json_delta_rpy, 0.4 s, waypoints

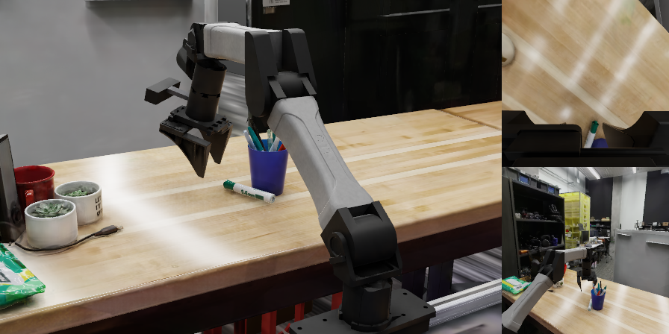R 508 -32 58, 22 13 -97, 62 -79 4, 74. Camera -572 520 490, 81 -48 -34, -51 -86 2

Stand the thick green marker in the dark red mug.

{"arm": {"position": {"x": -17.4, "y": -24.6, "z": -38.8}, "rotation": {"roll": 0.0, "pitch": 5.8, "yaw": -2.8}}}
